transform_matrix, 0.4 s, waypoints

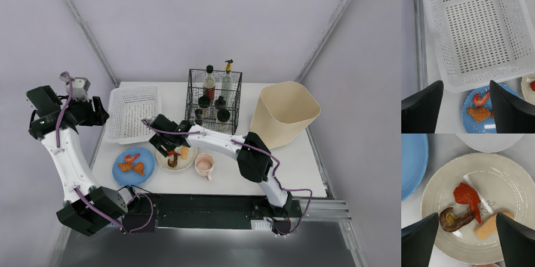R 249 174 99, 34 47 -81, 81 -59 0, 70. L 285 412 290, 83 -6 -56, -7 -100 0, 56. Camera -123 10 837, 51 2 -86, 2 -100 -1
right matrix: 0.475 0.811 0.343 0.249 0.658 -0.586 0.474 0.174 0.585 0.000 -0.811 0.099; gripper: 0.070
left matrix: 0.557 -0.070 0.828 0.285 -0.038 -0.998 -0.058 0.412 0.830 0.001 -0.558 0.290; gripper: 0.056

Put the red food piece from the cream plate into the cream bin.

right matrix: 0.469 0.811 0.351 0.255 0.649 -0.586 0.486 0.185 0.599 0.000 -0.801 0.040; gripper: 0.071
left matrix: 0.558 -0.069 0.827 0.285 -0.037 -0.998 -0.059 0.412 0.829 0.002 -0.559 0.290
